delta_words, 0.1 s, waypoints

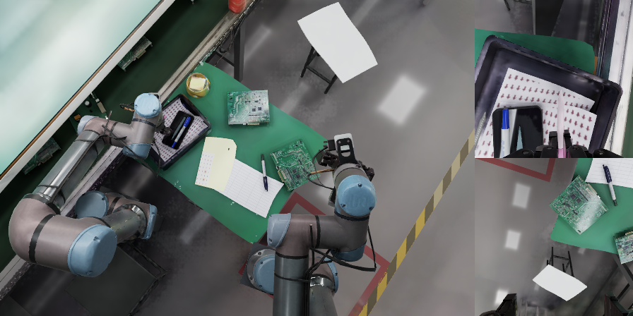R 304 1045 224, 17 87 46, -93 0 35, 88. L -295 1373 407, -10 99 6, -87 -12 48, 8. Camera 1467, 1 98 21, 100 -1 0

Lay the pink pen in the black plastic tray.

L left 2 down 27 away 2 tipaway 0 close 8
